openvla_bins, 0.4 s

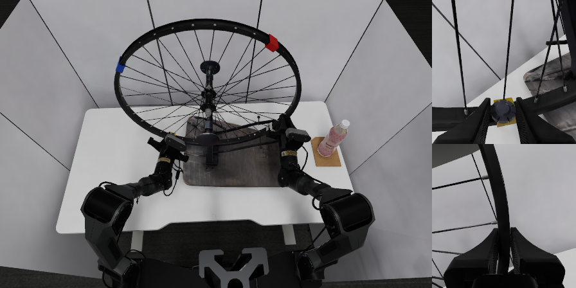R 242 -92 916, 2 -92 39, 95 13 27, 13. L -170 -25 1013, 6 -68 73, 81 46 36, 28. Camera 1035, 0 -50 -87

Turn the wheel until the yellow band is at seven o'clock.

128 128 128 128 128 128 20 130 130 129 145 116 105 0
